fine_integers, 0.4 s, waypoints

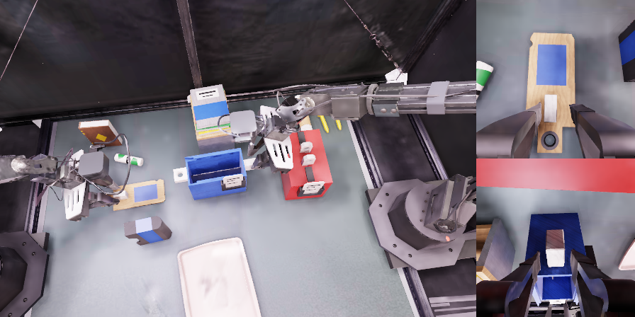R 175 -111 100, -4 49 -87, -100 -3 3, 30. L 158 222 43, 1 -50 -87, -100 -6 3, 27. Camera -122 -38 732, 43 -6 -90, -14 -99 0
17511,-11098,9963,-19668,19230,5425,2980,15807,22231,4325,19897,-18552,5018,2703

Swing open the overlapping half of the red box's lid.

17617,-12419,17740,-18875,18317,6279,2978,18235,23845,12457,20395,-18623,5110,2706
